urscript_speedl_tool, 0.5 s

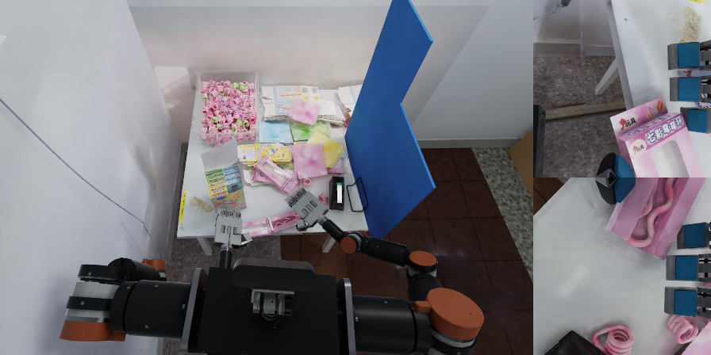R 171 1270 543, 20 97 14, 16 11 -98, 47, tips -99 -57 141, -113 -132 143, -76 -132 134, -49 -147 130. L -123 1263 451, -24 97 0, -46 -11 88, 55, tips -101 57 140, -114 138 143, -77 138 136, -47 148 130. Camera 1311, 1 86 50, 100 -2 0

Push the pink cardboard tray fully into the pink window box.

speedl(in_tool([-0.008, 0.000, -0.001, 0.00, -0.02, -0.01]), a=5) # right
rq_move(173) # right
set_thumb([0.000, 0.000, 0.000]) # right
set_index([0.000, 0.000, 0.000]) # right
set_middle([0.000, 0.000, 0.000]) # right
set_ring([0.000, 0.000, 0.000]) # right
speedl(in_tool([-0.001, -0.001, 0.006, 0.00, -0.04, 0.00]), a=5) # left
rq_move(160) # left
set_thumb([0.000, 0.000, 0.000]) # left
set_index([0.000, 0.000, 0.000]) # left
set_middle([0.000, 0.000, 0.000]) # left
set_ring([0.000, 0.000, 0.000]) # left
